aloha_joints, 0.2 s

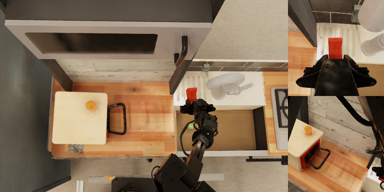R joints -42 24 32 74 23 -114, 297 -196 203, 56 -1 -83, 6 -100 6, 31. Camera 151 0 997, 21 -5 -98, 0 -100 5
[-0.737, 0.416, 0.565, 1.292, 0.404, -1.991, 0.60]

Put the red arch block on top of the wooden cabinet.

[-0.735, 0.258, 0.718, 1.275, 0.417, -1.984, 0.00]
